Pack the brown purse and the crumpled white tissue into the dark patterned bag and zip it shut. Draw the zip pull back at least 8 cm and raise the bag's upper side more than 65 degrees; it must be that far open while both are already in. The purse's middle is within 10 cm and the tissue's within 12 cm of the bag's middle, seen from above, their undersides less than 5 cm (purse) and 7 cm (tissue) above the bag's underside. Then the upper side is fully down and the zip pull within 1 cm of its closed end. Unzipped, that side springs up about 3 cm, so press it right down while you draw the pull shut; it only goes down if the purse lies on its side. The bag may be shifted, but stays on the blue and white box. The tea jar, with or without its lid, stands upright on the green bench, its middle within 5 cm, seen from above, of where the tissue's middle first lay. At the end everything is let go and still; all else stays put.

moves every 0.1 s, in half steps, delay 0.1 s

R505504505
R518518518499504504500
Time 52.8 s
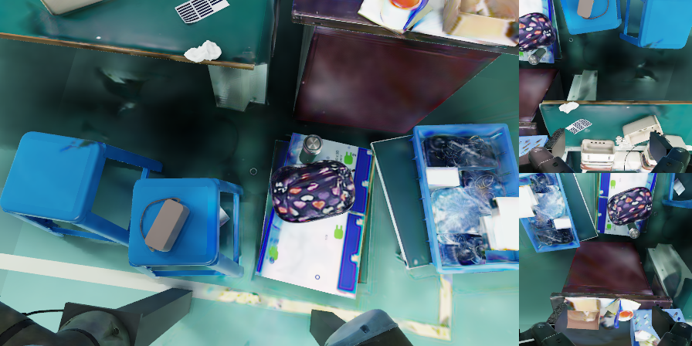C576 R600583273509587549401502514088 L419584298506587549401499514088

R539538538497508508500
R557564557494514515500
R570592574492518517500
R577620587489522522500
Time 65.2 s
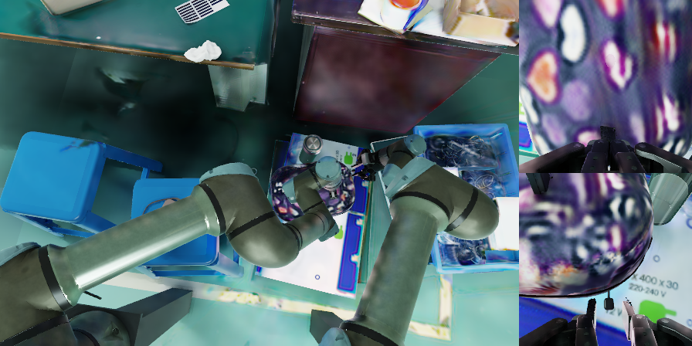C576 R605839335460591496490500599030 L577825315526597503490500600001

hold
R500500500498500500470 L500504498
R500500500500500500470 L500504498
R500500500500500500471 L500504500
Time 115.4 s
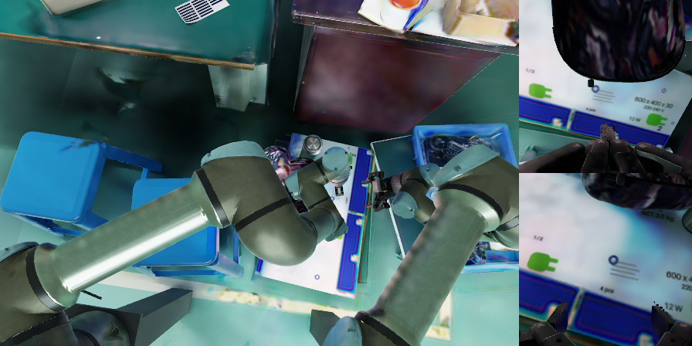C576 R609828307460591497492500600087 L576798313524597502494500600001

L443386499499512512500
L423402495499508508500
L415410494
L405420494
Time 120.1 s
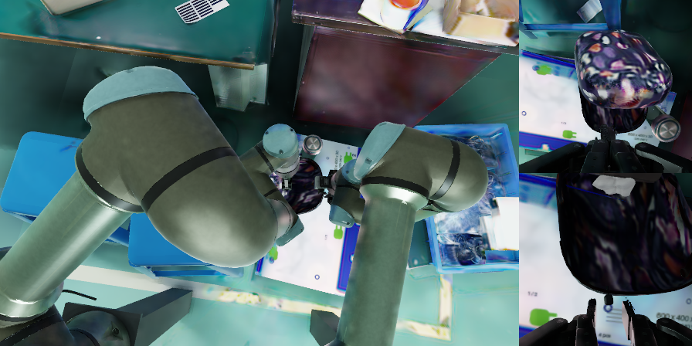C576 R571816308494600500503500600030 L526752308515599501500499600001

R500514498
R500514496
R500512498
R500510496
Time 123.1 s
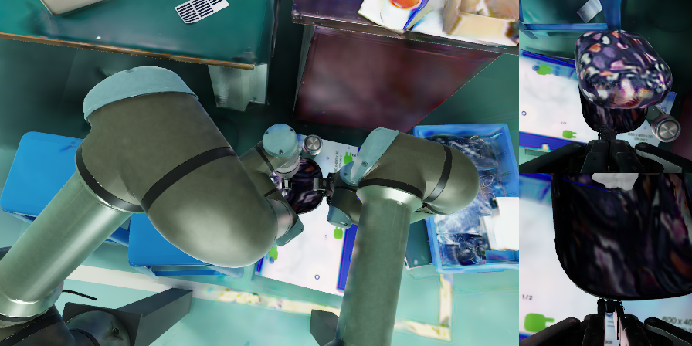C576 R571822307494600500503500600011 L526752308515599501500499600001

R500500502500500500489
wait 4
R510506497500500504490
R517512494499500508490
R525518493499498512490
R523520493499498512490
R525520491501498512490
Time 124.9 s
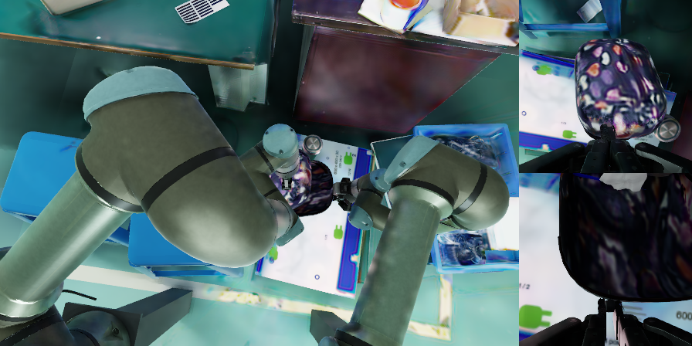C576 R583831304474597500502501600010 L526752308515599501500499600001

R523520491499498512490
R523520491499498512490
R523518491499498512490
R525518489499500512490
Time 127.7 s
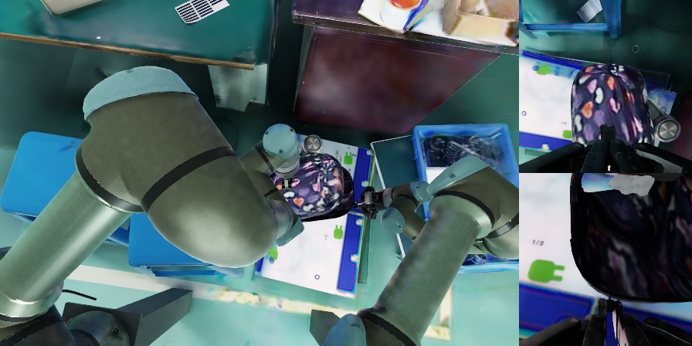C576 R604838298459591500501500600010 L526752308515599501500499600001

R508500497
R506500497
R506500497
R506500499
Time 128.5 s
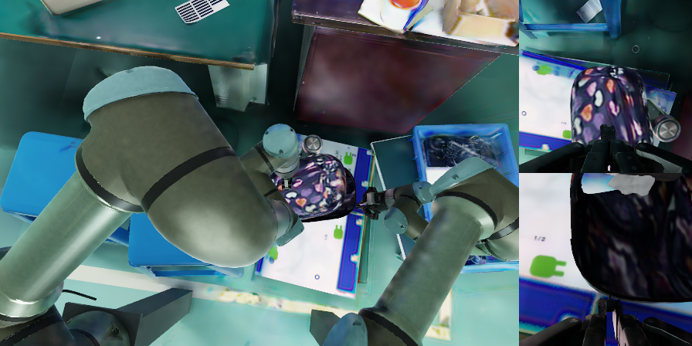C576 R606838297459591500501500600010 L526752308515599501500499600001

hold
hold
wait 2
L482486502498500502500
L463472507499500504500
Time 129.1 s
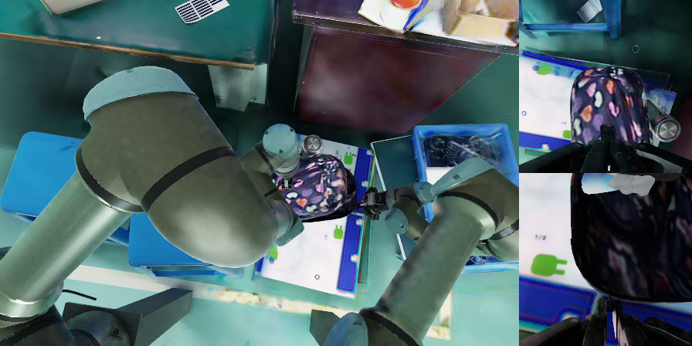C576 R607838297459591500501500600010 L526752308514599500500500600001

L431448513499502508500
L413438515501502510500
L401428516501502510500
L401428516499502510500
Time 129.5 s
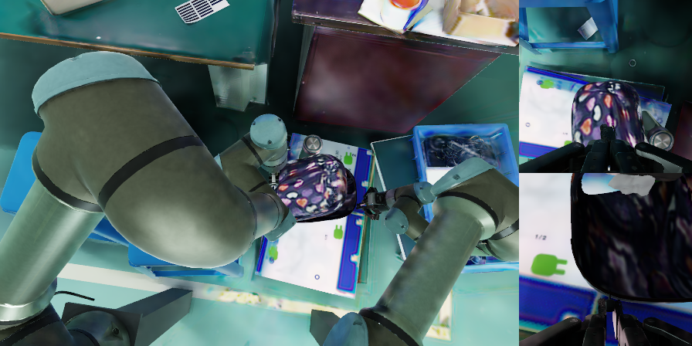C576 R607838297459591500501500600010 L511741310509600500501500600001

L401426516499502510500
L400426518499502512500
L413436515501502510500
L427446513501502508500
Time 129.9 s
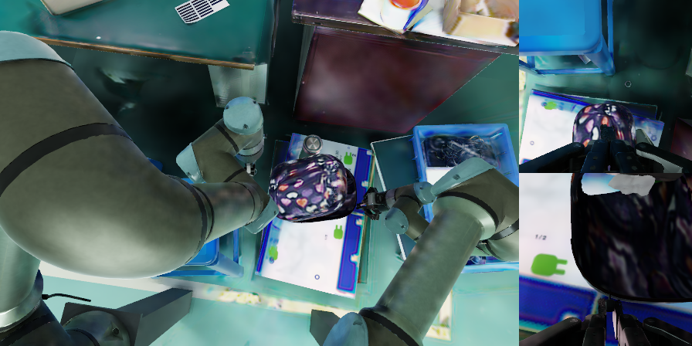C576 R607838297459591500501500600010 L494728313502600500502500600001

L460470505
L482488502
hold
hold
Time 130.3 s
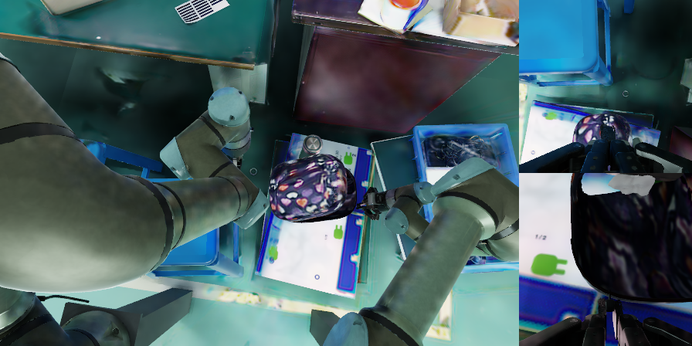C576 R607838297459591500501500600010 L489724314500600500503500600001

hold
R500500502500500502540
R500500502500500502540
R499474504500500502540
R496448502500500502540
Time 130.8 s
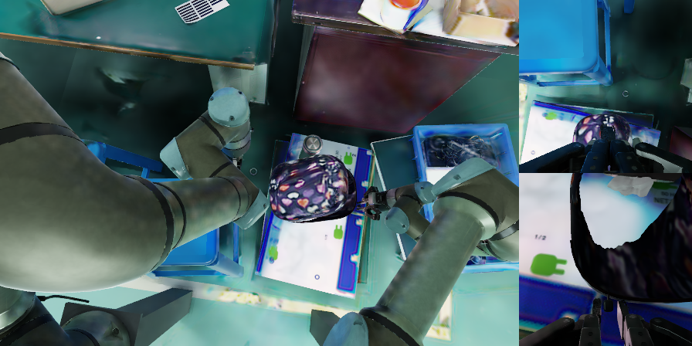C576 R607838297459591500501500600032 L489725314500600500503500600001

R473432513500500518540
R453438524500502534540
R437448528501504544531
R439450530501504542519
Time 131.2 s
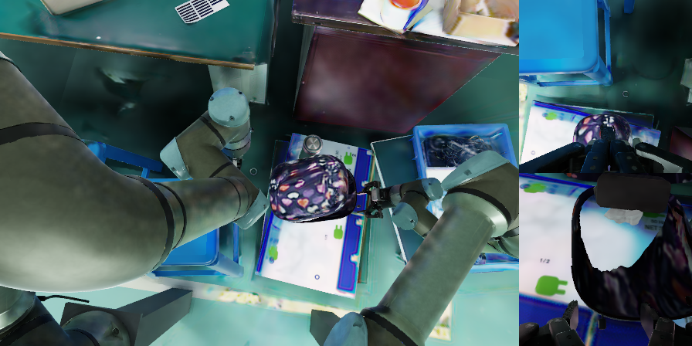C576 R600826301444583501502501600080 L489725314500600500503500600001

R452464522502502530507
R464474519500500520500
R473484511501500510500
R473484513501500506500
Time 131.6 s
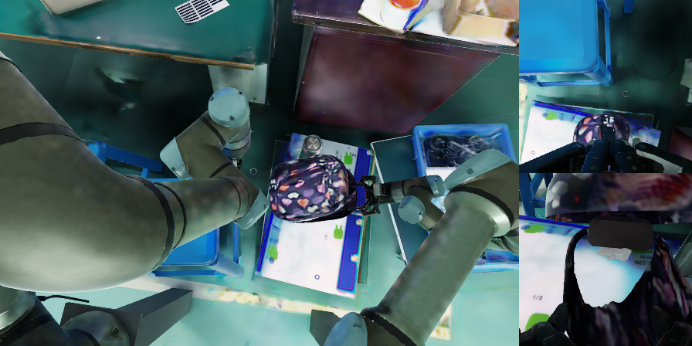C576 R593821303433574502503500600087 L489725314500600500503500600001

R473484513
R471484514500500504500
R473484513
R473486511499500506500
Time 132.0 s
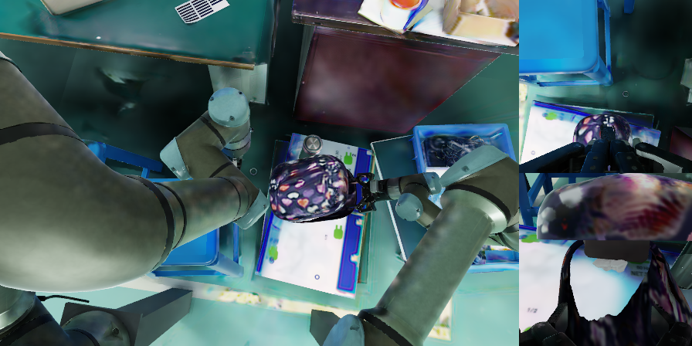C576 R588818306431572502503500600087 L489725314500600500503500600001

R469482512
R467480512500500504500
R453462512
R443450513
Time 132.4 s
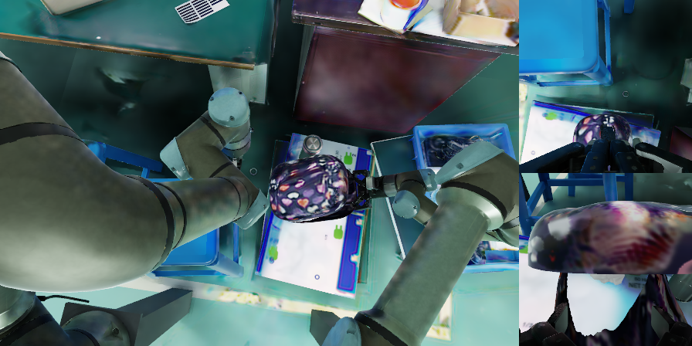C576 R583815308429571502503500600087 L489725314500600500503500600001

R433436508
R436434506
R434434502
R434438504500500498500
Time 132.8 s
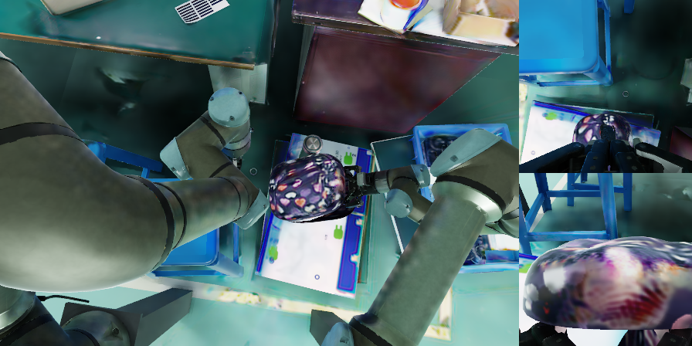C576 R572804309429571502503500600087 L489725314500600500503500600001

R430440505500500496500
R430442505499500494500
R428444503499500492500
R428446503499500488500
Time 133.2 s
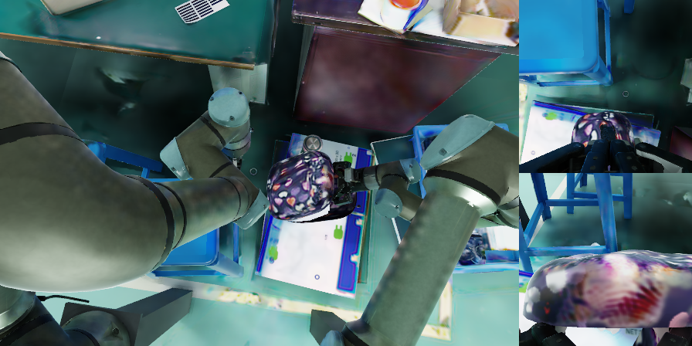C576 R558792310432573502503500600087 L489725314500600500503500600001

R436454502501500488500
R444462503501500490500
R458474501499500494500
R466480502499500494500
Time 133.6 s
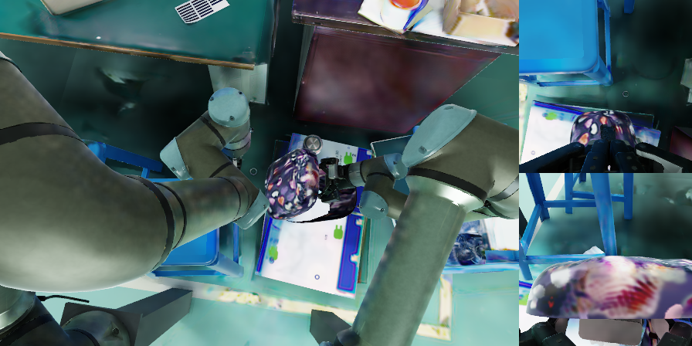C576 R547785310437577502503500600087 L489725314500600500503500600001

R472484501
R472486499500500496500
R472486499500500496500
R472486501499500494500
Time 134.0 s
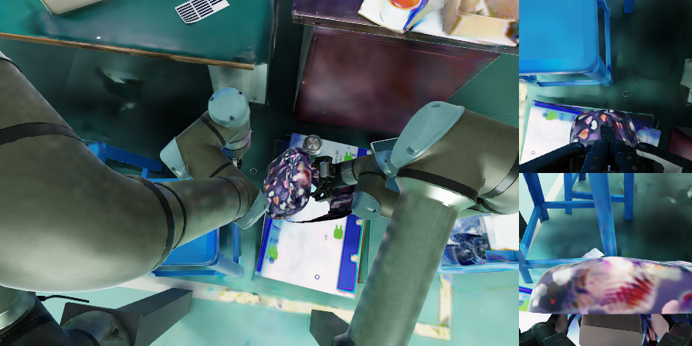C576 R543782310439579502503500600087 L489725314500600500503500600001

R470486502
R470486502500500496500
R470488500500500496500
R470488502499500494500
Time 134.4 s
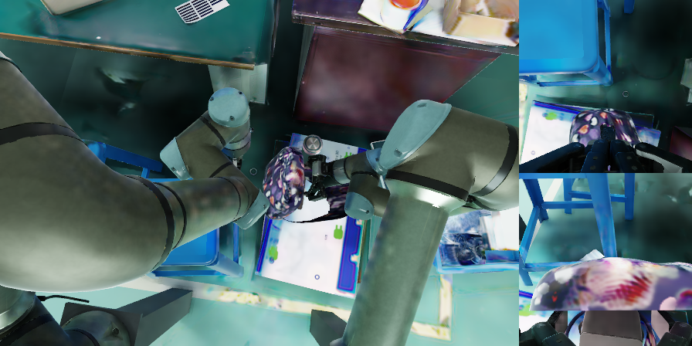C576 R537780310441581502503500600087 L489725314500600500503500600001

R470490502499500494500
R470490502501500494500
R470492500501500494500
R468492500499500494500
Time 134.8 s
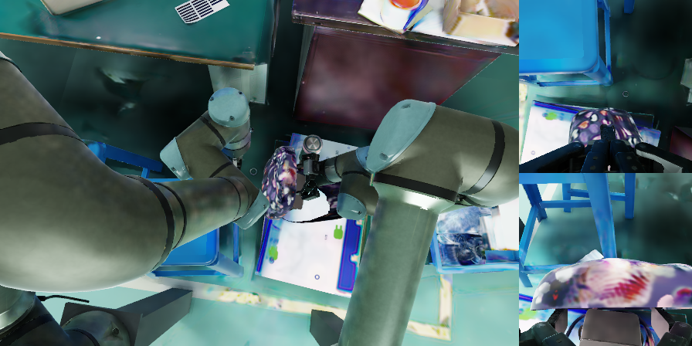C576 R532778311444583502503500600087 L489725314500600500503500600001

R468492500499500494500
R468492502499500494500
R470490502499500494500
R472488501499500492500
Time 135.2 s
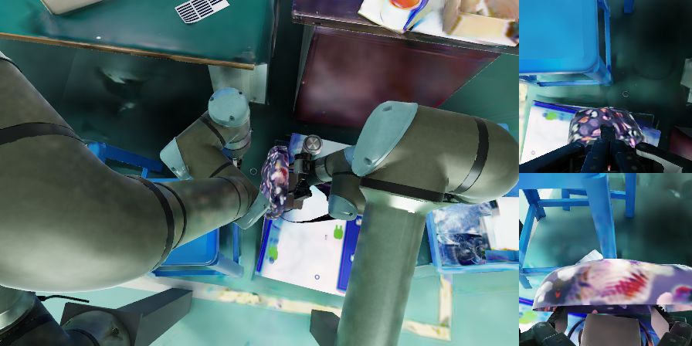C576 R527777311448585501503500600087 L489725314500600500503500600001

R506464499501500488500
R536444498500500484500
R572420499499500476500
R584412498498500470500
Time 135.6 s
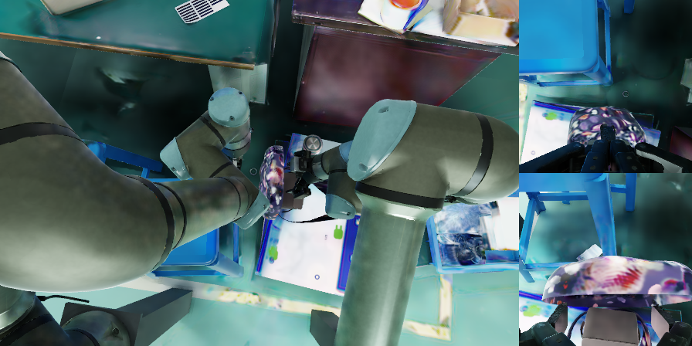C576 R531768311456590501503500600087 L489725314500600500503500600001

R584418498498500468500
R574430497498500470500
R542462499500500482500
R518482498499500492500
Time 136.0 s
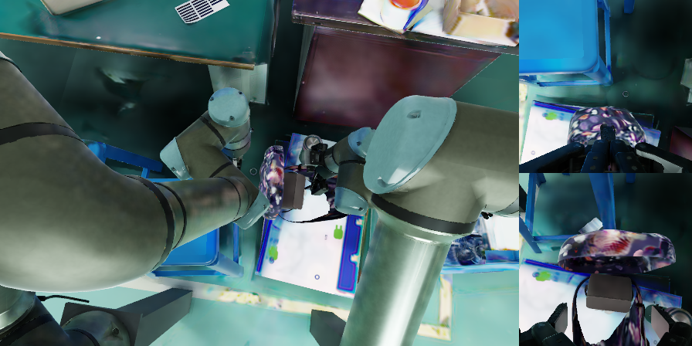C576 R543756310472596501503500600087 L489725314500600500503500600001

hold
hold
hold
hold
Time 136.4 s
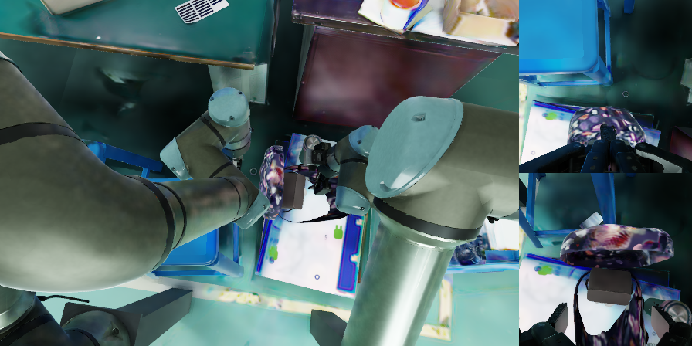C576 R544755310473596500504501600087 L489725314500600500503500600001

R498506502500502502500
R501522508497510504500
R504546516491524511500
R509572521484538516500
R509594523480550521500
R511612525475558525500
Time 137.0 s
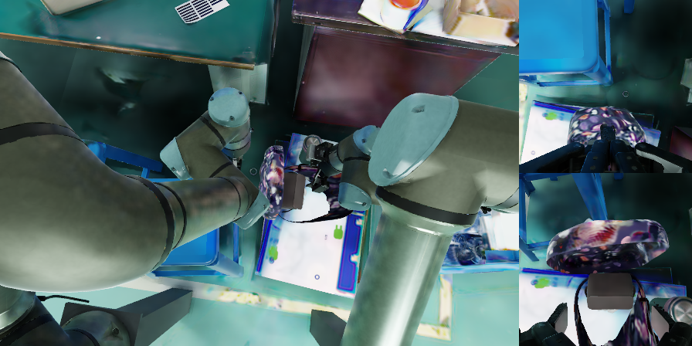C576 R545765314465594500523509597087 L489725314500600500503500600001

R513626523471566528500
R514636516468570532500
R513642508464574533500
R512644501460574535500
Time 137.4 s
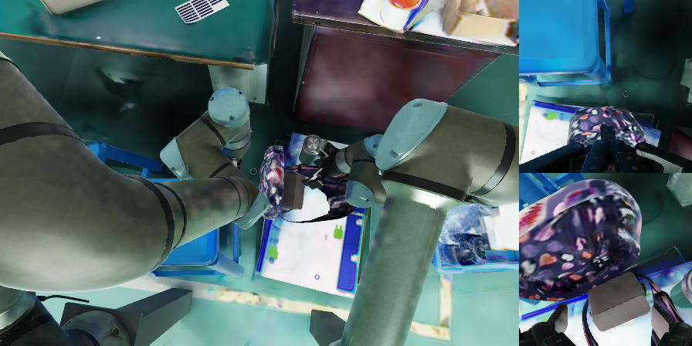C576 R548789318448585501557533575087 L489725314500600500503500600001

R509640493458574535500
R506634485458570535500
R502624480460566533500
R499610476462558533500
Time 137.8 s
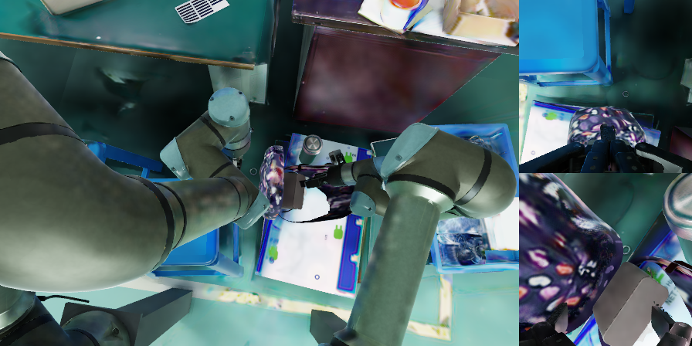C576 R549813317432573508571562533087 L489725314500600500503500600001

R497594474465552528500
R497576476471542526500
R496558480478532519500
R498536486485518512500
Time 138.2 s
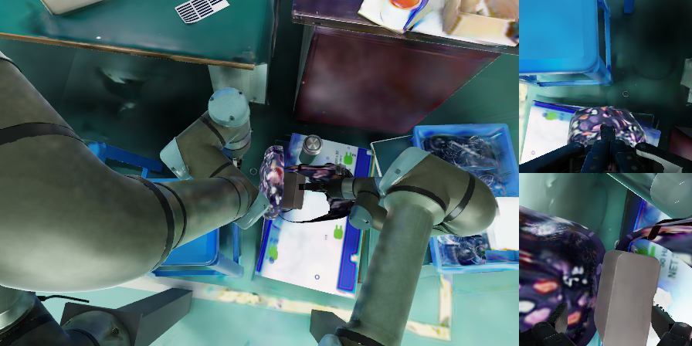C576 R549826313425565515566575503087 L489725314500600500503500600001

R497516490493508505500
R500504496
R500502496
hold
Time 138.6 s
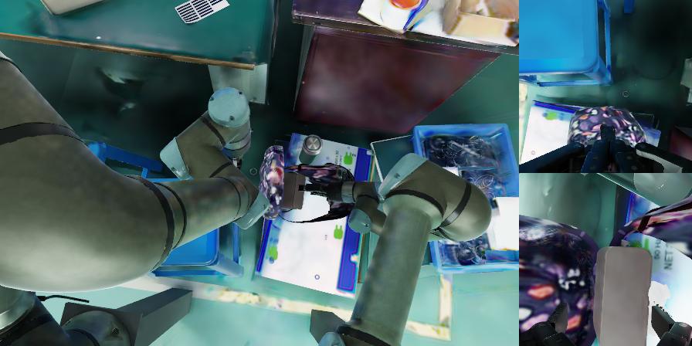C576 R549829312424563516563578496087 L489725314500600500503500600001

R500502496
R498502496
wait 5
R500502502
R500502504500502502500
R501504506
R499502504
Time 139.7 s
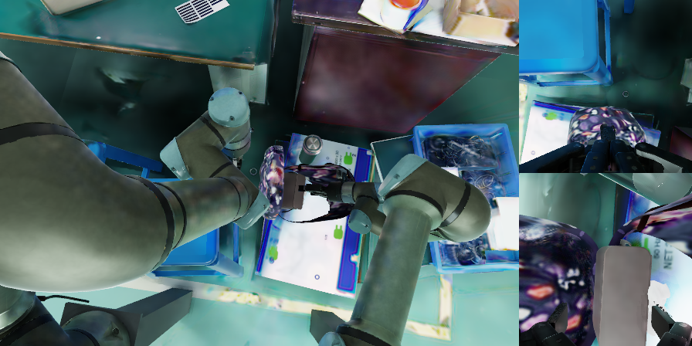C576 R548829312423562517562578496087 L489725314500600500503500600001

R501504506502502500500
R499502504
R501504506
R501502506500502502500
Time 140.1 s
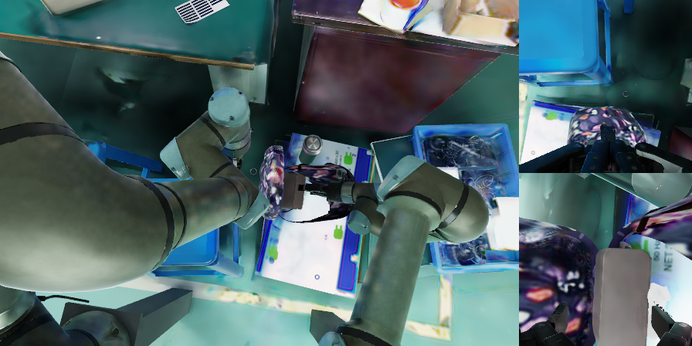C576 R548830313423562518562578496087 L489725314500600500503500600001

R501504506
R499502504
R501504506502502500500
R500502504
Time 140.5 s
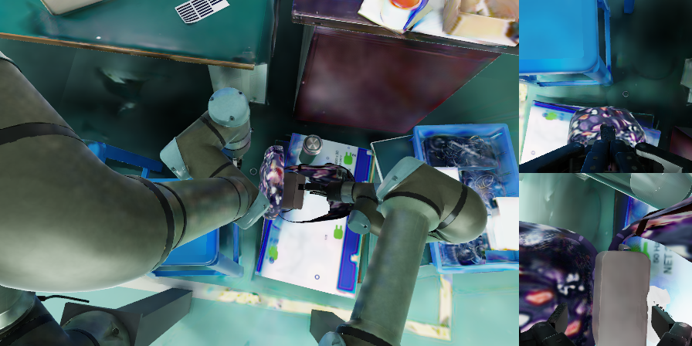C576 R548830314423561519561579495087 L489725314500600500503500600001

R501502506
R500502504500502502500
R501502506
R499504504
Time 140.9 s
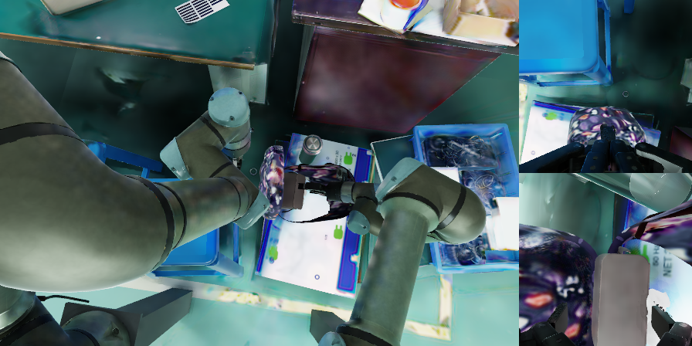C576 R548831315423560520561579495087 L489725314500600500503500600001

R501502506
R501504506500502500500
R501504506
R501504506502502502500
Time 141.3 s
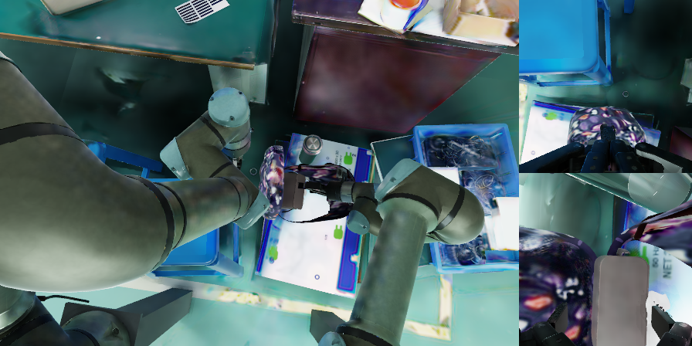C576 R548832316423560521561579494087 L489725314500600500503500600001

R501502506
R499502504502502502500
R501502506
R500502504
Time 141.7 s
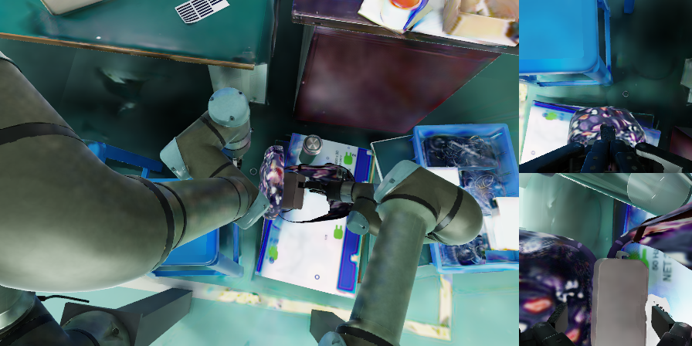C576 R548832316423559522560580495087 L489725314500600500503500600001

R501502506500502500500
R499504504
R499504506500502502500
R501504506
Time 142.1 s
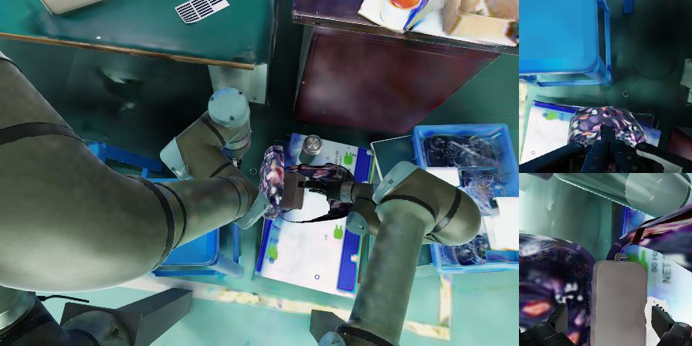C576 R548833317423559523560580494087 L489725314500600500503500600001

R500502504502502502500
R501502506
R501502506
R501504506500502500500
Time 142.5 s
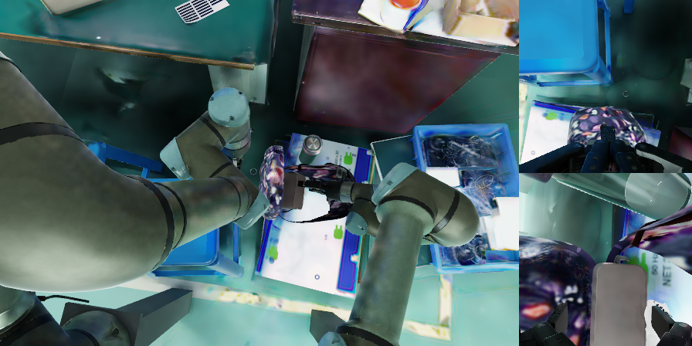C576 R548833318423558525559581494087 L489725314500600500503500600001

R500504504
R499504504500504502500
R499502506
R500502504
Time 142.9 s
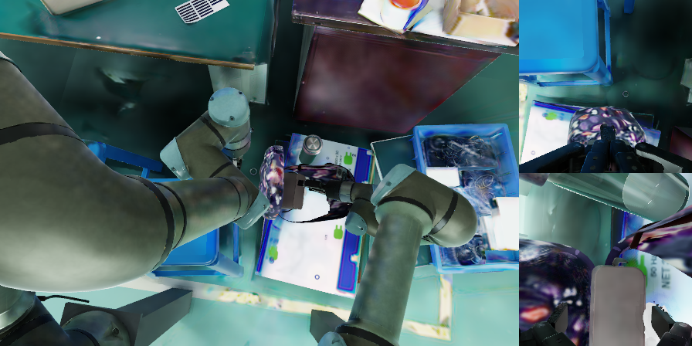C576 R548834319422558526558581493087 L489725314500600500503500600001

R503502506
R500504504502502500500
R501504506
R499504506
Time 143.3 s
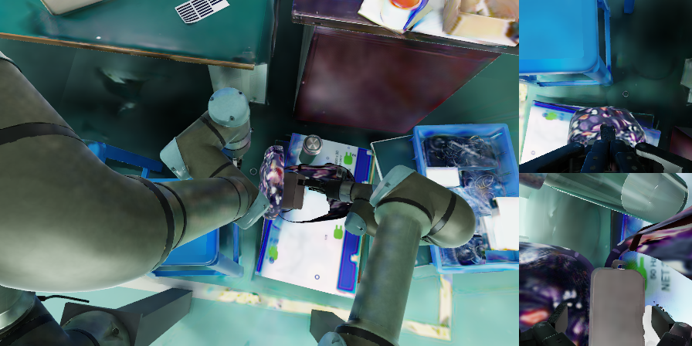C576 R548834319423557527558581493087 L489725314500600500503500600001

R501502506500502502500
R499502504
R500502504
R501504506500502500500
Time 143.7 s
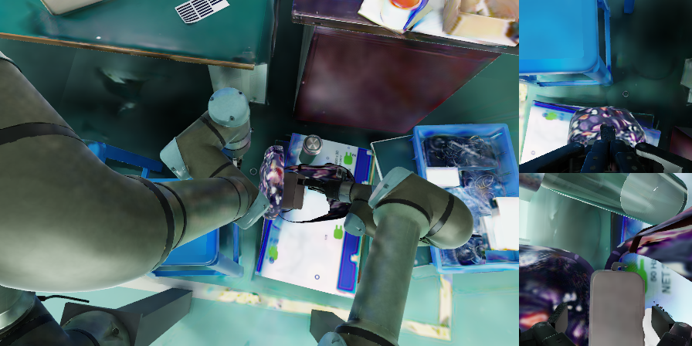C576 R548835320422557528557582493087 L489725314500600500503500600001

R501504506
R499504506502502502500
R499502506
R499502504
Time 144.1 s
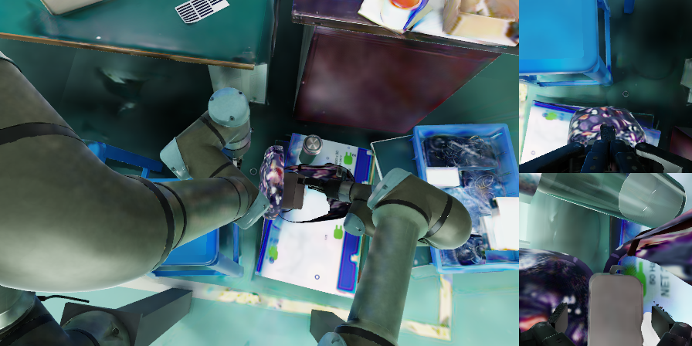C576 R548835321422556529556582493087 L489725314500600500503500600001

R500502504
R499504504500502500500
R499504504
R499502504
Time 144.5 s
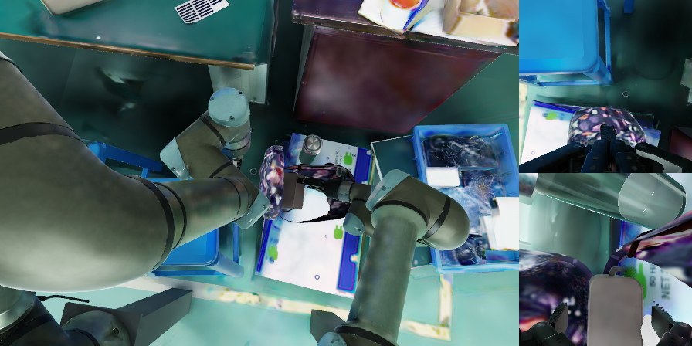C576 R548836322423556530556582492087 L489725314500600500503500600001

R499502504502502502500
R497504504
R499504506
R501504506
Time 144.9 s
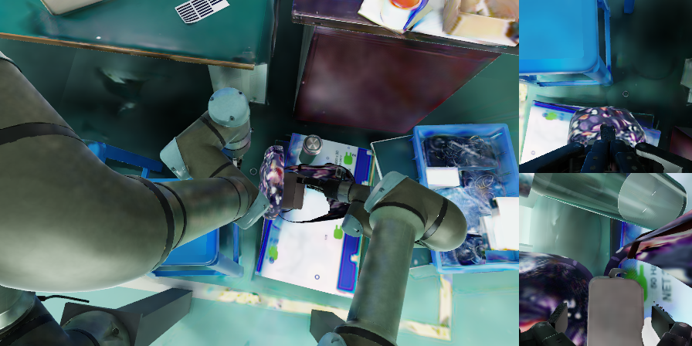C576 R547837323422555531556583493087 L489725314500600500503500600001

R499502504500502500500
R497504504
R497502504
R499502504
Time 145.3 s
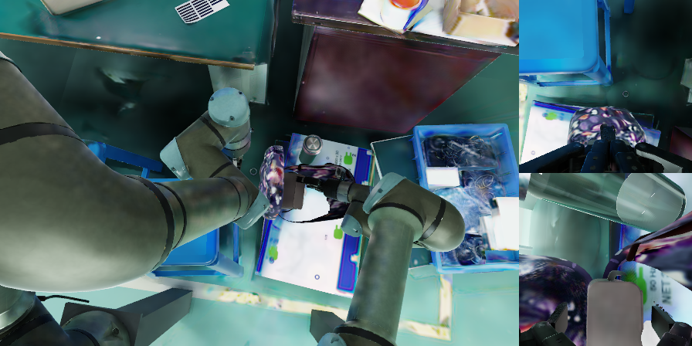C576 R547837323423555532556583492087 L489725314500600500503500600001

R498502502
R499502504
R496504502
R496502502
